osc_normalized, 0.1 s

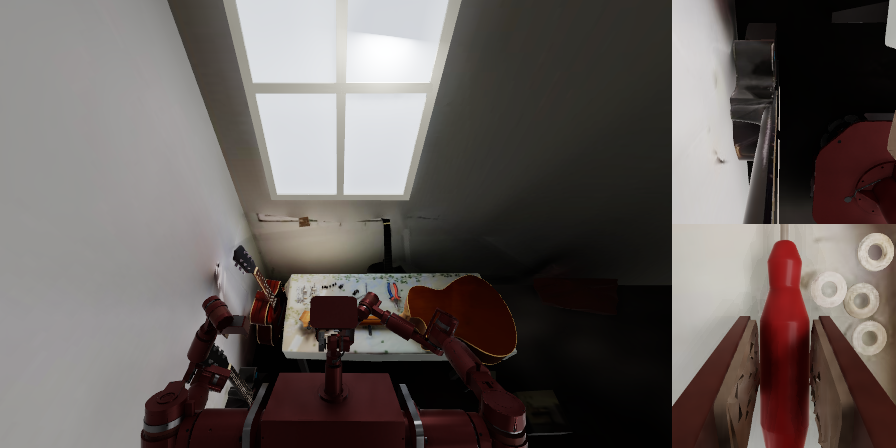R 402 -23 23, 4 30 -95, 99 -10 1, 16. L 343 410 183, 2 0 -100, 0 -100 0, 74. Camera -63 -9 1254, 70 1 -71, 0 -100 0

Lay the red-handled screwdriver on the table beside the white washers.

[0.000, 0.004, 0.002, 0.000, 0.000, 0.000, 0.17, 0.000, 0.000, 0.000, 0.000, 0.000, 0.000, -1.00]
